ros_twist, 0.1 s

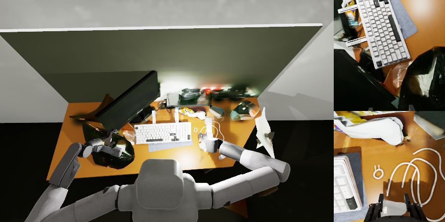R 401 -282 99, 53 -4 -85, -8 -100 0, 39. L 341 318 233, 52 -31 -80, -77 24 -59, 70. Camera -8 0 1258, 46 -1 -89, -1 -100 1

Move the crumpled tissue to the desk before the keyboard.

right_twist: {linear: {x: 0.002, y: -0.001, z: 0.014}, angular: {x: 0.00, y: 0.00, z: 0.00}}
right_gripper: {position: 0.031}
left_twist: {linear: {x: 0.000, y: 0.000, z: 0.000}, angular: {x: 0.00, y: 0.00, z: 0.00}}
left_gripper: {position: 0.070}
